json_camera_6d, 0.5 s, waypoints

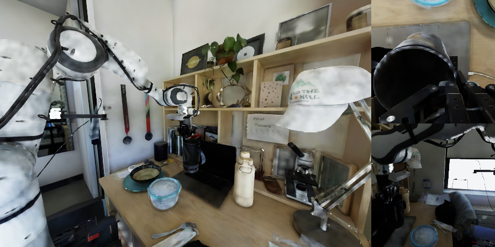R -3 113 736, 0 99 13, -72 -9 68, 8. Camera 483, 0 -99 -13
{"arm": {"position": [-0.003, 0.113, 0.736], "rotation": [-0.690, 0.097, -0.717, -0.724, -0.088, 0.685], "gripper": 0.008}}

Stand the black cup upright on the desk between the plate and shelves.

{"arm": {"position": [-0.124, 0.099, 0.909], "rotation": [-0.609, 0.104, -0.786, -0.793, -0.077, 0.604], "gripper": 0.000}}
